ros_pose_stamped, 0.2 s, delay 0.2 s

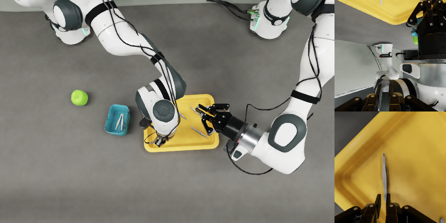R 590 -6 31, 0 -1 -100, -77 63 -1, 13. L 538 122 256, -60 -78 -19, 79 -61 0, 16. Camera 838 36 1053, -34 -4 -94, 0 100 -4
right_pose: {position: {x: 0.5900, y: -0.0056, z: 0.0312}, orientation: {x: 0.428, y: -0.904, z: 0.005, w: 0.002}}
right_gripper: {position: 0.0132}
left_pose: {position: {x: 0.5384, y: 0.1218, z: 0.2555}, orientation: {x: 0.691, y: 0.340, z: -0.571, w: 0.283}}
left_gripper: {position: 0.0157}

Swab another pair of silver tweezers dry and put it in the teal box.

right_pose: {position: {x: 0.5881, y: -0.0056, z: 0.0201}, orientation: {x: 0.439, y: -0.899, z: 0.001, w: 0.000}}
right_gripper: {position: 0.0247}
left_pose: {position: {x: 0.5383, y: 0.1218, z: 0.2553}, orientation: {x: 0.691, y: 0.341, z: -0.572, w: 0.282}}
left_gripper: {position: 0.0000}
